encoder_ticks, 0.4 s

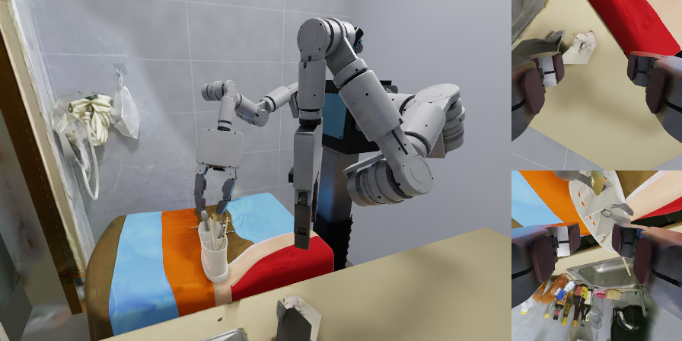R joints -22 112 68 -47 22 88 153, 641 146 202, 29 38 -88, -86 50 -7, 56. L joints -151 -66 117 -106 -76 142 -23, 441 441 259, -7 -4 -100, -66 -75 7, 102. Camera 759 927 631, -32 -88 -34, -94 34 0
1796,3323,2822,1514,2299,3051,3791,56,330,1294,3385,838,1186,3659,1790,102

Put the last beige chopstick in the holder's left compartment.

1897,3304,2680,1429,2306,3180,3664,101,331,1297,3383,837,1187,3659,1790,101
